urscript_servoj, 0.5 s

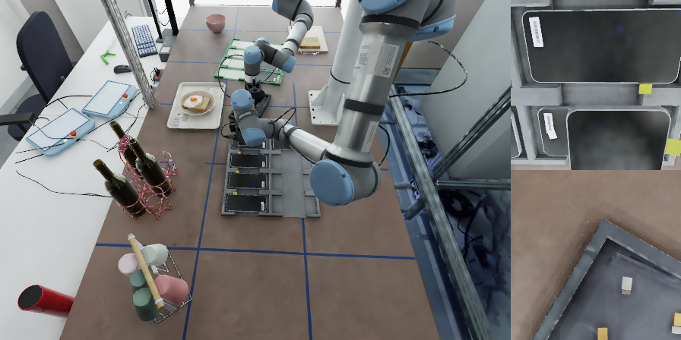R joints 26 -36 71 -82 107 -30, 431 26 22, 1 0 -100, 98 21 1, 18. L joints -43 -105 -94 -130 -128 -159, 443 280 87, -1 -35 -94, 100 -1 -1, 76. Camera 369 1127 995, 3 -58 -82, -100 -4 -1
servoj([0.4498, -0.6334, 1.2325, -1.4354, 1.8618, -0.5218]) # right
rq_move(201) # right
servoj([-0.7529, -1.8347, -1.6492, -2.2722, -2.2414, -2.7676]) # left
rq_move(33) # left

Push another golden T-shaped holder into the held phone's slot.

servoj([0.4491, -0.6350, 1.2265, -1.4290, 1.8669, -0.5231]) # right
rq_move(203) # right
rq_move(150) # left
